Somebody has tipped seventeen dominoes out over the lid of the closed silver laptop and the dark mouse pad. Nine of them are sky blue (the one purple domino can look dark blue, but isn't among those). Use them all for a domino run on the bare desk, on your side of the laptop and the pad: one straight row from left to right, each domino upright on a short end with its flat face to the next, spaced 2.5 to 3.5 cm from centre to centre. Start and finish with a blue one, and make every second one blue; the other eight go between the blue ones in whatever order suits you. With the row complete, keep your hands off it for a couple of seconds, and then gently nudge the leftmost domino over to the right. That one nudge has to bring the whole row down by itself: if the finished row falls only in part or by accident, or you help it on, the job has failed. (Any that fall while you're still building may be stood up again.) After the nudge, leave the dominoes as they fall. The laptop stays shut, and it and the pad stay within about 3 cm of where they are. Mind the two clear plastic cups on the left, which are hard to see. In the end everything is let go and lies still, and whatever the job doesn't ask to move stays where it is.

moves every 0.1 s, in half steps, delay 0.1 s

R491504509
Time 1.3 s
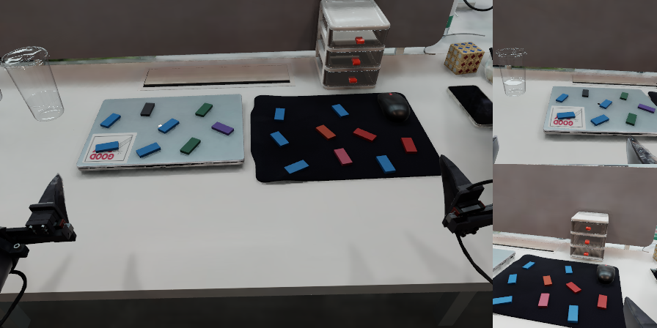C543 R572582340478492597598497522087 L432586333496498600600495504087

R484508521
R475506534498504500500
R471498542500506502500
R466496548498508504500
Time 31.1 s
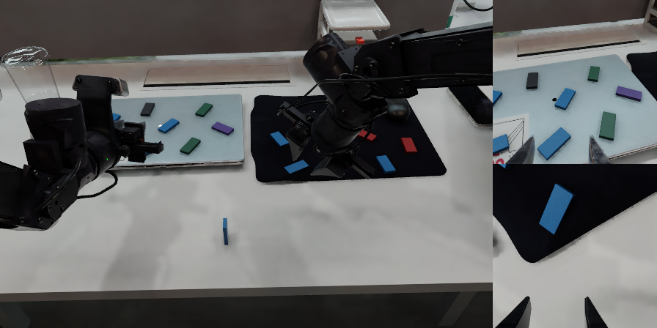C543 R527614371473590535582540459036 L455600382519533593598501480037

R528484554537468485500 L528520548488510505500
R528484556537468485500 L528520548488510505500
R528486556537468485500 L526520548488510505500
R526488556537468485500 L525520546488510505500
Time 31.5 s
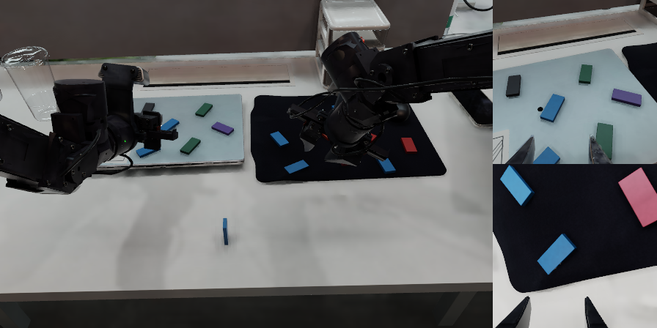C543 R533615379474585546591537483036 L459604392523540589597502474037

R526488556537468485500 L525522546488510505500
R524490558537468485500 L527522546488510503500
R522496556537468485500 L526524548488510503500
R520496556537466485500 L526524548488510505500
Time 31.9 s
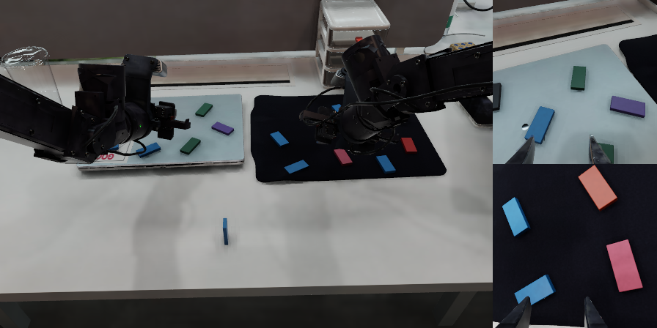C543 R538617387474579556596529504036 L463607401527546585595501469037

R518496555535466487500 L527524544488510505500
R516498557537466487500 L527526542488510505500
R512500553535468487500 L525526540488510503500
R509498547533470486500 L521524536490508503500
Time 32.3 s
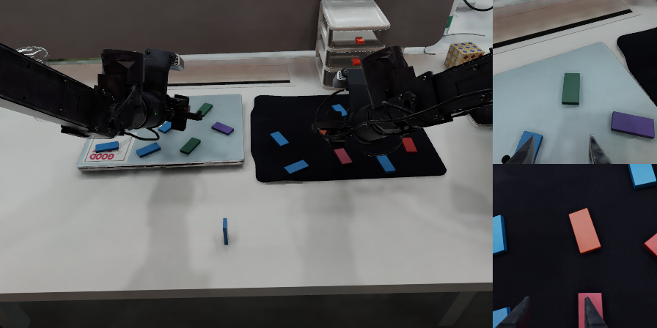C543 R543620396470571563595517526036 L468612410530553579593501464037

R502490532525480492500 L513514519492506503500
R498490528520484496500 L513514515494506504500
R498494528520484496500 L513512519496506502500
R500494526518486497500 L511514515496504502500
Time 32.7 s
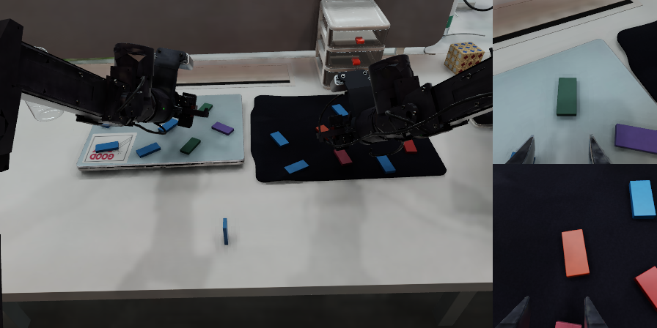C543 R544623401466566567592508539036 L470616415532557576592501461037

R498492522516488497500 L509512511
R497490520514490499500 L509508511496504502500
R495492518514490499500 L509508511
R497488516512492499500 L508506507
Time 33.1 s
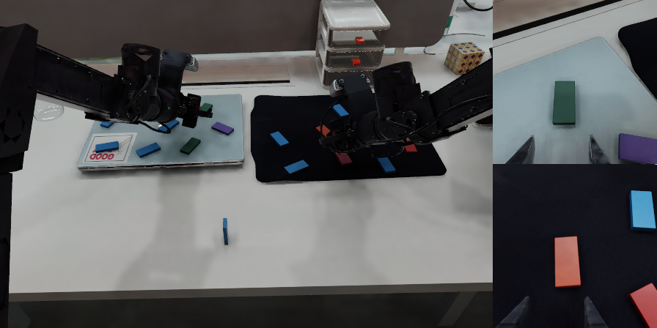C543 R545625403465564569590504543036 L471618417532559574592501460037

R495490516512494499500 L506506506
R493492516510494501500 L506508506498504500500
R493490516510494501500 L506506504
R495484514510494501500 L504504502
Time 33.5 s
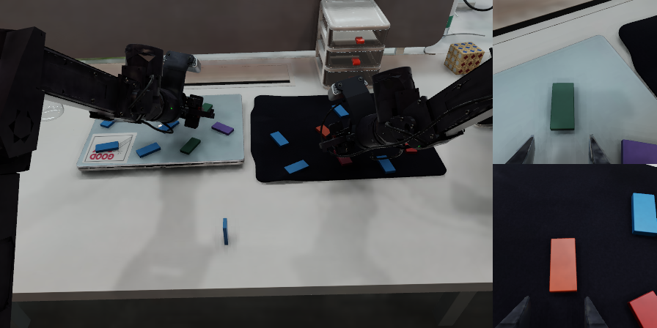C543 R545627404464563569589501545036 L472620418533559573591500459037

R495480514510496503500 L504500502
R495480512508496503500 L504498502
R493480510508498503500
R495480510508498503500
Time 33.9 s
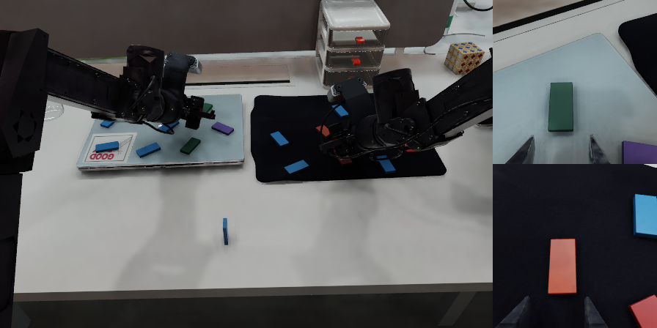C543 R545627404464562569589501546036 L472620418533559573591500459037

R495480510508498503500
R495482510506498502500
R495482508506498502500
R495482508506498502500
R495484508506498502500
R495484508506498502500
R495482508506498502500
R495482508506498502500
R495482508506498502500
R495482508506498502500
R495482508506498502500
R495484508506498502500
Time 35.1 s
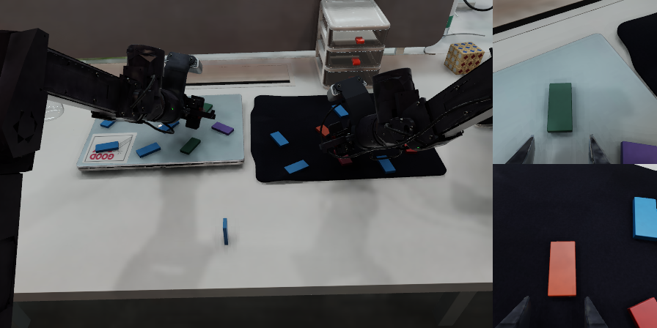C543 R544626405463562570589501546036 L473620418533559573591500458037

R498488506
R500490504
R500492502
R500492502
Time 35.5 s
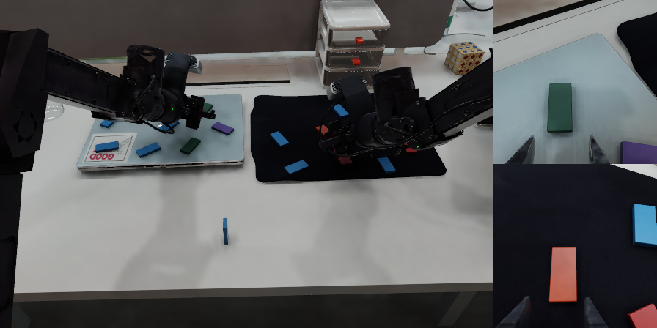C543 R544626405463561570588501547036 L473620418533559573591500458037

R500492502
R500494502
R500494502
R500492502
R500492502
R500494502
R495500508 L503508510
R491508515 L506514521
R493508514 L505516514
R491510509 L505520510
R491508511502498500500 L505516514
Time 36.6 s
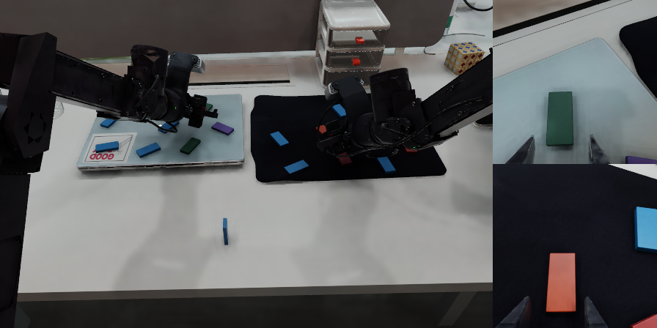C543 R543627407462560570588500547036 L474622421534559573591500458037

R491508511 L505516514
R493508508 L503516510
R493506508 L503516510
R491506509 L503516512498496502500
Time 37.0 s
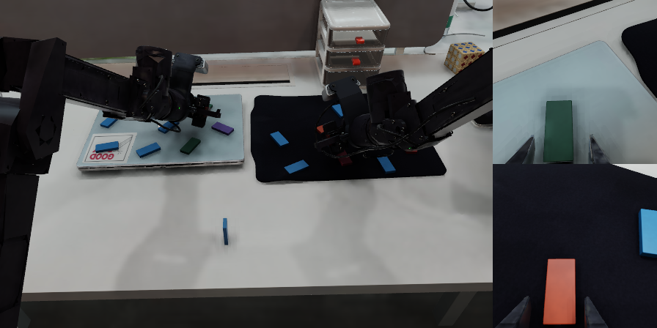C543 R542629409462560570588500547036 L475624424534559573591501458037

R491506509500498500500 L501516510
R494504506 L500514506
R496504502 L498510506
R496504500 L498508504
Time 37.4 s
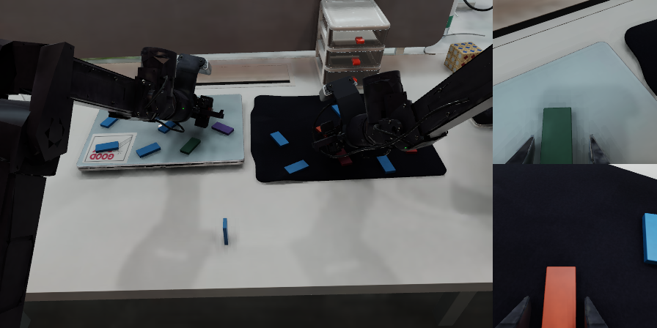C543 R542630410462560570588500548036 L476625425533559573591501458037

R496502500 L498508502
L496508500
L496506500
L496506500
L496506500
L496506500
L496508500
L498506500
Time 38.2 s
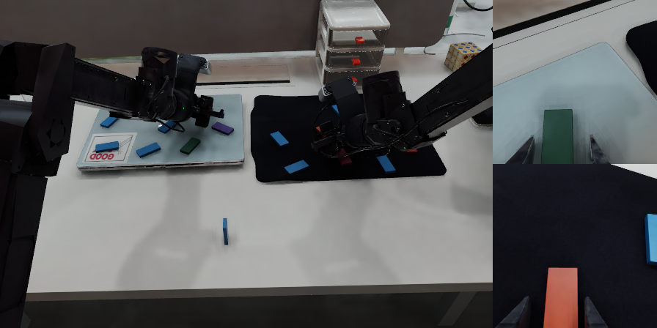C543 R541630410461560570588500548036 L476625426533559574591501459037

L498506500
L498504500
L498504500
L498504500
L498504500
L498504500
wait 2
R500502500500500500464 L500502500500500500463
R500502500500500500464 L500502500500500500463
